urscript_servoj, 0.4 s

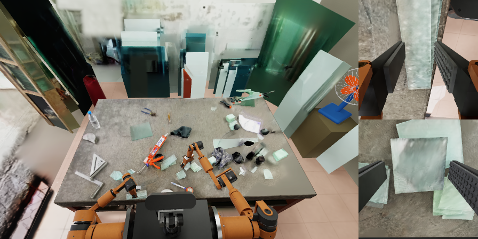R joints 151 -97 -120 -34 25 86 -15, 567 -113 38, 8 7 -99, 59 -81 -1, 70. L joints -97 -71 141 -117 -18 106 27, 343 298 46, 0 0 -100, -100 -10 0, 35. Camera -116 -14 1408, 67 -3 -74, -5 -100 0
servoj([2.6372, -1.6854, -2.0976, -0.5863, 0.4324, 1.5064, -0.2537]) # right
rq_move(8) # right
servoj([-1.6908, -1.2407, 2.4614, -2.0496, -0.3123, 1.8529, 0.4796]) # left
rq_move(131) # left

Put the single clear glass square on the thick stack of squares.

servoj([2.6305, -1.6860, -2.1008, -0.5782, 0.4322, 1.4895, -0.2577]) # right
rq_move(0) # right
rq_move(127) # left
